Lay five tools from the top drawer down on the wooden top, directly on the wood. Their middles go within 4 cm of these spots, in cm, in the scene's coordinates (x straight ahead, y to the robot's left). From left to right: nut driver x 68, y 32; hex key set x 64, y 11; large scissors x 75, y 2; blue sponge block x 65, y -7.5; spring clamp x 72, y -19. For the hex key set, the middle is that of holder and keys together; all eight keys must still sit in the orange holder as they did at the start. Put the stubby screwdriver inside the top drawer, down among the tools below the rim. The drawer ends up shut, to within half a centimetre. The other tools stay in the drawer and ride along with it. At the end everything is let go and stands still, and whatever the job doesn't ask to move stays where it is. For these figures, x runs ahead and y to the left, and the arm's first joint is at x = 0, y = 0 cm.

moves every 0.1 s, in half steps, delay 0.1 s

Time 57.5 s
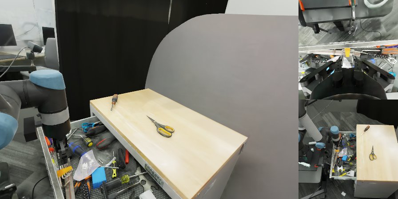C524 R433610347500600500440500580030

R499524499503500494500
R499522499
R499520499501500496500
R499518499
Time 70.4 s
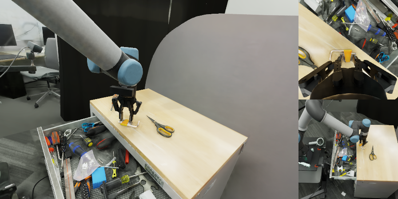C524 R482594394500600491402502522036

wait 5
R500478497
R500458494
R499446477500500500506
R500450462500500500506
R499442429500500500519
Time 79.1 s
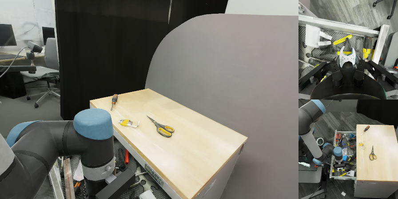C524 R480619311511599491436500423056

R505480513492500490490
R508478515
R509452517
R509424519
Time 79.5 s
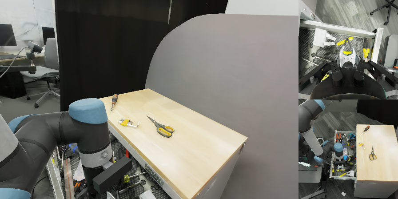C524 R481615314514598488436500423056

R514422518
R518440513
R538432518
R557408527
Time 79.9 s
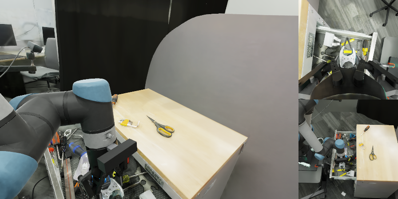C524 R484602316514598488436500423056

R552418526
R533450517
R512482505
R507492504
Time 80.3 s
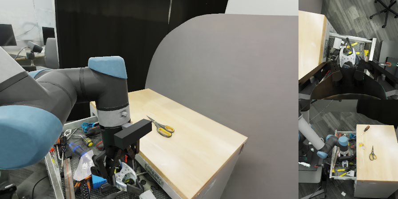C524 R491591320515598488436500423056

hold
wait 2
R512498505
R540496515500496500490
R582494531500492500490
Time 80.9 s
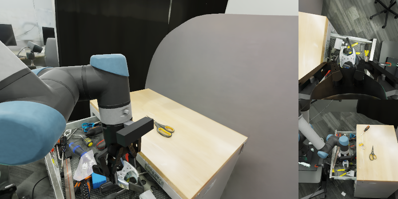C524 R493590321515598488436500423056

R620494546500488500490
R647494561500488500490
R659496569501486501490
R661498576500486503490
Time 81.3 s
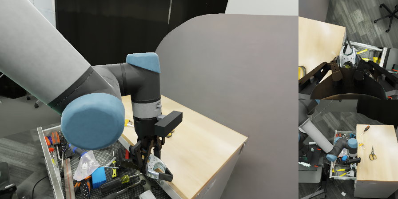C524 R517589330516598489442500419056

R652502576500484503490
R637506572499486501490
R614508562500486500490
R585510552500490500490
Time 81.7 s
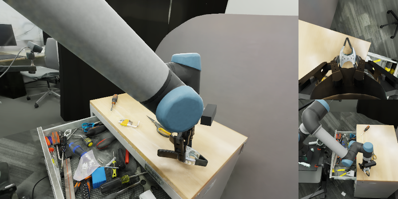C524 R543588343517598490449500414056

R551508533500492500490
R521508516
R503506506
R497506503
